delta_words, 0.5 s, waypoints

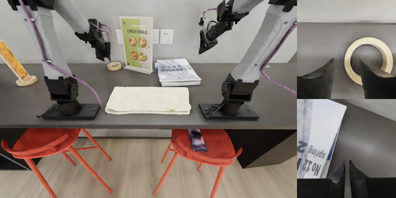R 317 210 713, -27 70 66, 93 0 38, 6. L -293 280 778, -1 64 77, 100 0 2, 41. Camera 343, 0 64 77, 100 0 0

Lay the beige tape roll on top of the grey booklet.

R left 67 down 10 near 48 tipnear 2 cw 7 close 3 L right 1 down 33 tipnear 1 close 1
